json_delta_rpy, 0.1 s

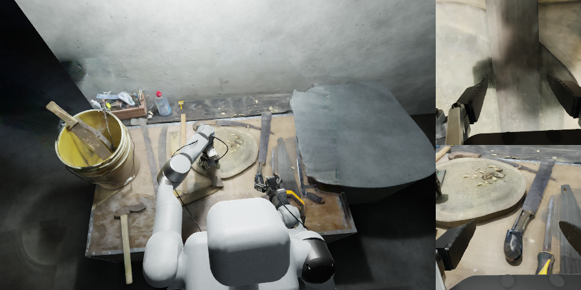R 432 -217 157, 83 10 -55, 14 -99 3, 100. L 561 61 44, -11 -3 -99, -29 96 0, 74. Camera -45 55 1454, 46 -3 -88, -9 -100 -1

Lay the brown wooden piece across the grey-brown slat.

{"left": {"position": {"x": 0.8, "y": -0.8, "z": 0.7}, "rotation": {"roll": -0.1, "pitch": -0.1, "yaw": -0.1}, "grip": 0.79}}
